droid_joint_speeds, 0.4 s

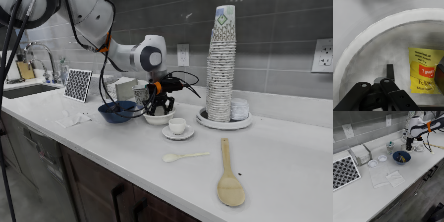R joints -19 43 20 -84 -16 125 -48, 716 -51 13, 0 1 -100, -81 59 0, 51. Camera 114 -554 339, 74 57 -35, 59 -80 -5

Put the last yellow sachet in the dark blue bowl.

[0.01, -0.01, -0.01, -0.01, 0.01, 0.00, -0.01, 0.65]
